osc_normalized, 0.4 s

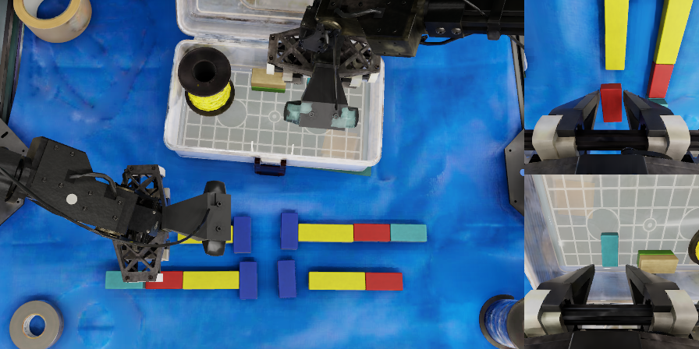R 144 -76 71, 1 0 -100, 9 100 0, 40. L -82 163 51, 0 -1 -100, -100 -2 0, 26. Camera -159 6 787, 21 0 -98, 0 -100 0

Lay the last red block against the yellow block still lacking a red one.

[0.000, -0.001, -0.054, -0.002, 0.003, 0.005, -0.27, 0.001, 0.000, -0.030, 0.000, 0.000, 0.000, 0.54]
